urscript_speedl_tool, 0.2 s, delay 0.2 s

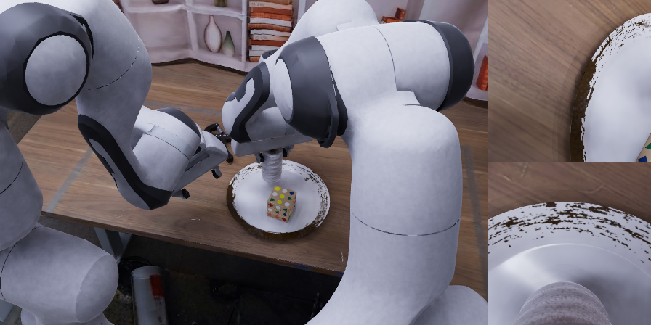R 69 782 777, 0 100 0, 95 0 30, 50. L -100 770 674, 48 87 15, 83 -50 26, 76. Camera 897, 0 72 69, 100 0 0

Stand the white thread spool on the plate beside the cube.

speedl(in_tool([-0.001, 0.001, 0.033, 0.00, 0.00, 0.00]), a=5) # right
rq_move(106) # right
speedl(in_tool([0.000, 0.000, 0.000, 0.00, 0.00, 0.00]), a=5) # left
rq_move(0) # left
